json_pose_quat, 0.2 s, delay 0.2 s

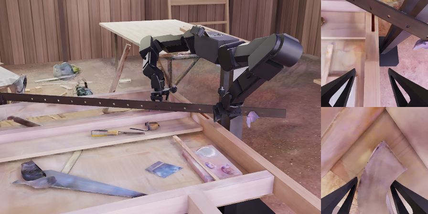R 195 -228 50, -12 12 -99, 70 72 0, 72. L 74 246 130, -1 -57 -82, -100 0 1, 77. Camera 911 1683 785, -33 -88 -34, -94 35 0
{"right": {"position": [0.195, -0.228, 0.050], "rotation": [0.079, -0.375, -0.923, -0.032], "gripper": 0.072}, "left": {"position": [0.074, 0.246, 0.130], "rotation": [0.215, 0.675, -0.674, 0.210], "gripper": 0.077}}

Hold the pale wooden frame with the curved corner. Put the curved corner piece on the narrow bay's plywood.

{"right": {"position": [0.194, -0.226, 0.093], "rotation": [0.079, -0.373, -0.924, -0.032], "gripper": 0.080}, "left": {"gripper": 0.078}}
